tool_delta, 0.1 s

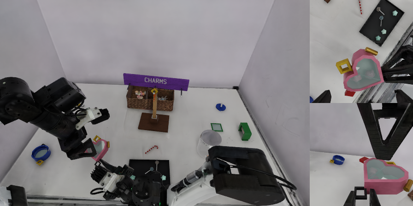R -160 523 279, -81 -5 59, 55 -40 73, 16. L -199 455 321, 32 93 21, 56 -1 -83, 82. Camera 691, 1 67 75, 100 -2 0

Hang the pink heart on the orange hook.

R494511509491500487484 L509490499515493486501
